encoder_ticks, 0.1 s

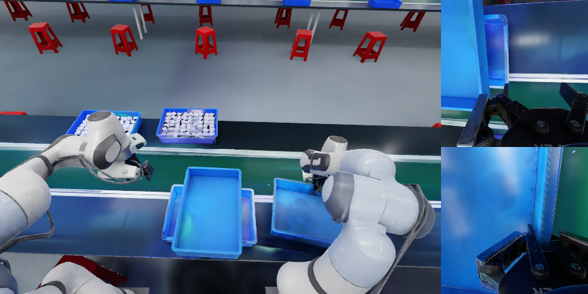R joints -26 13 4 -127 -6 132 84, 471 -536 99, -15 1 -99, 97 -20 -15, 10. L joints -28 -26 21 -138 4 114 -8, 412 287 304, -2 -9 -100, 4 99 -9, 87. Camera -100 -37 1078, 67 -2 -74, -1 -100 2
1757,2197,2093,605,1984,3547,3008,10,1725,1748,2290,477,2096,3343,1952,87

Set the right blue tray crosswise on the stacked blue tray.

1754,2129,2098,628,2011,3447,2982,0,1752,1758,2319,523,2127,3305,1998,88
